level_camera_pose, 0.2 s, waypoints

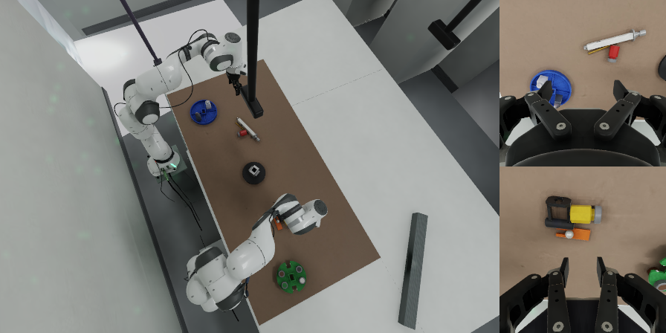R 215 1300 96, -25 96 -11, 49 3 -87, 41. L -88 1121 826, -5 100 -4, 45 -2 -89, 88. Camera 1453, 0 95 31, 100 0 0
R554825274475596489549503413041 L478780456495600496545498411088

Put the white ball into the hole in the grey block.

R551834277475596487548501412041
